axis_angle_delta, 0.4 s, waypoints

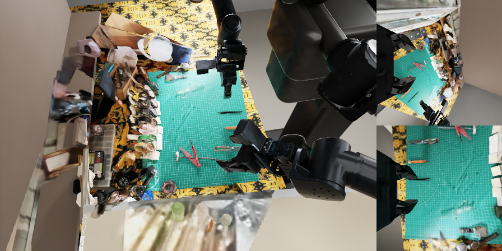R 140 -152 100, -1 1 -100, -11 -99 -1, 59. L 253 216 289, 52 -56 -65, -65 -75 12, 76. Camera 430 585 1040, -9 -53 -84, -98 18 0

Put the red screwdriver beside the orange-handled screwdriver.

right position: 2.8 -5.7 1.4; rotation: -0.80 -0.52 -0.29 1.0; gripper: 6.0
left position: 2.2 -3.7 -3.8; rotation: 0.59 0.43 -0.68 17.7; gripper: 7.5
